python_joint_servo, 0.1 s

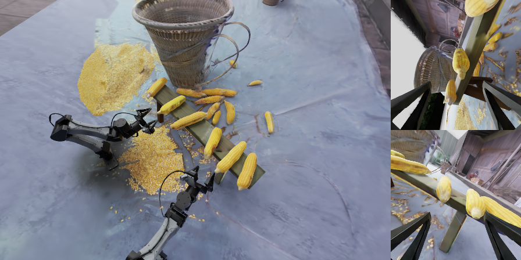R joints 24 77 39 39 2 -25, 398 -184 277, 93 37 3, 32 -85 42, 95. L joints -28 63 30 37 -35 77, 355 270 276, 99 12 5, 8 -25 -97, 94. Camera 189 -399 1102, 32 44 -84, 81 -58 0
right.servo_j([0.412, 1.339, 0.677, 0.687, 0.029, -0.441])
right.gripper.move(0.095)
left.servo_j([-0.487, 1.105, 0.516, 0.648, -0.605, 1.346])
left.gripper.move(0.094)

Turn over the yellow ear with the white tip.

right.servo_j([0.428, 1.391, 0.695, 0.718, -0.022, -0.966])
left.servo_j([-0.491, 1.128, 0.513, 0.656, -0.589, 1.358])
